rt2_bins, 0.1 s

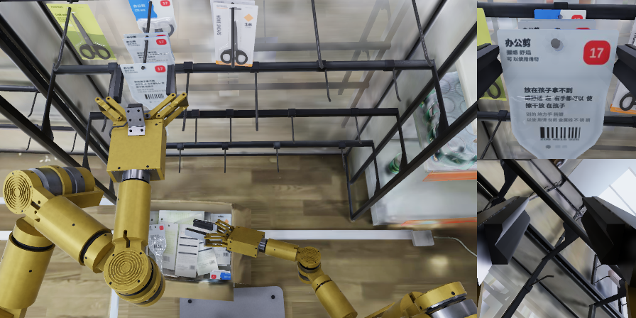R 330 97 598, 32 93 -19, -61 35 71, 43. L 500 108 1244, 98 0 -19, 0 -100 0, 83. Camera 68 -50 1909, 35 -1 -94, -5 -100 -1

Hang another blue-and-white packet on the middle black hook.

0 128 128 128 128 128 128 129 129 128 128 128 128 128 59
